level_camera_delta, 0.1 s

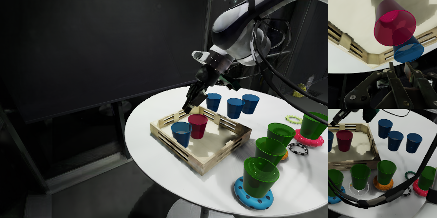R 76 307 549, -52 84 -17, 11 -14 -98, 27. Camera 448, -2 49 87, 100 4 0

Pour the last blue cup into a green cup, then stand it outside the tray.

R501512501499498497501
